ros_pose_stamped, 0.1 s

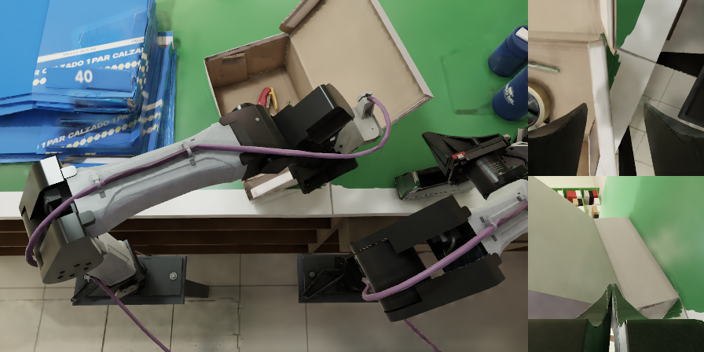R 233 -354 179, 91 28 -31, -25 -21 -94, 0. L 185 -142 155, 21 -55 -81, -93 -36 0, 54. Camera -50 -43 796, 32 0 -95, -1 -100 0
right_pose: {position: {x: 0.2326, y: -0.3537, z: 0.1790}, orientation: {x: -0.681, y: 0.436, z: -0.379, w: 0.451}}
right_gripper: {position: 0.0000}
left_pose: {position: {x: 0.1851, y: -0.1417, z: 0.1551}, orientation: {x: 0.786, y: -0.536, z: 0.252, w: 0.175}}
left_gripper: {position: 0.0542}

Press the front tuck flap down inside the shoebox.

right_pose: {position: {x: 0.2635, y: -0.3336, z: 0.1857}, orientation: {x: -0.657, y: 0.475, z: -0.345, w: 0.473}}
left_pose: {position: {x: 0.1967, y: -0.1370, z: 0.1564}, orientation: {x: 0.785, y: -0.537, z: 0.253, w: 0.174}}
left_gripper: {position: 0.0546}
